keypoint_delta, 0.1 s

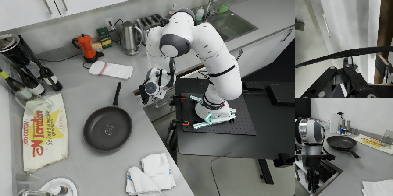R 70 1024 761, 14 82 55, -25 -51 82, 39. Camera 1218, 0 83 56, 100 0 0

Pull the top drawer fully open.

R490481514499509473485519484
